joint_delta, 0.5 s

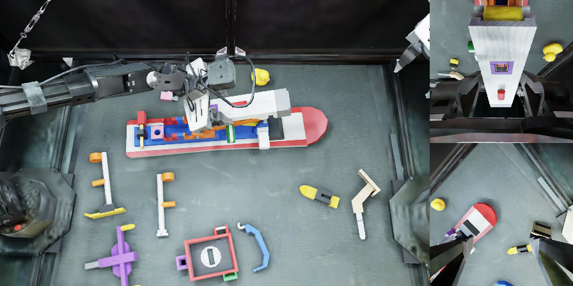R joints -58 -29 17 0 89 73, 204 -326 290, 20 10 -97, -63 -75 -21, 60. L joints 32 10 16 -34 30 50, 215 7 136, 7 -66 -75, 99 10 0, 51. Camera -127 -7 849, 35 5 -94, 3 -100 -4

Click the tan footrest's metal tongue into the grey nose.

R498507501501501503501 L505495511494500509459
